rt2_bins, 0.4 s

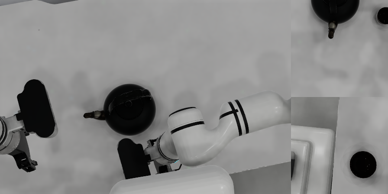R 188 -3 74, -2 16 -99, 100 9 0, 62. L 249 260 206, 1 0 -100, -99 -14 -1, 61. Camera 97 37 1018, 26 -5 -96, -18 -98 0

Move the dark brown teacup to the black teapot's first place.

0 124 130 126 128 128 128 2 128 128 128 128 128 128 0
